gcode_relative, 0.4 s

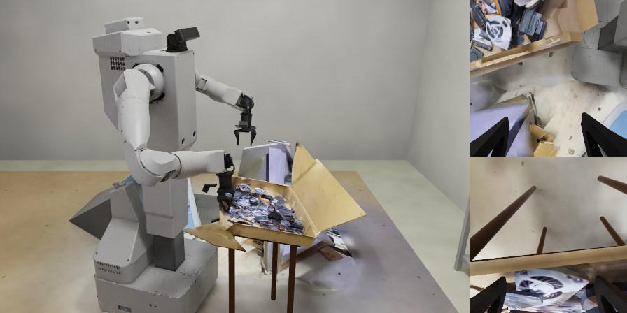R 369 -110 76, 10 -5 -99, -20 98 -7, 77. L 310 288 236, 7 -40 -91, -98 -18 0, 63. Camera 961 -1655 914, -32 88 -34, 94 34 0

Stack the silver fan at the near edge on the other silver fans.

T1 G91 G1 X0.8 Y-0.6 Z-4.7
T2 G91 G1 X0.0 Y0.0 Z0.0 A0.0 B0.0 C0.0 S64.3
